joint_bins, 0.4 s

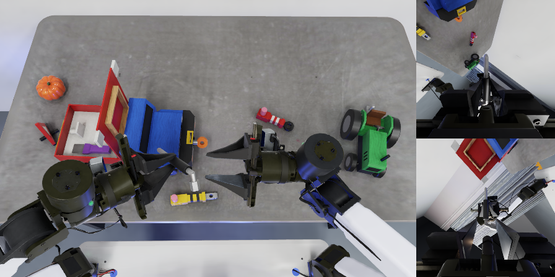R joints 34 58 41 22 -55 136, 178 -17 331, 2 100 2, -71 3 -71, 40. L joints -49 46 52 -22 8 -121, 192 58 320, 51 -80 -31, 62 9 78, 17. Camera 9 -5 835, 41 -1 -91, -1 -100 1

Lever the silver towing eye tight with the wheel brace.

158 142 130 148 163 135 116 127 128 128 128 127 128 0
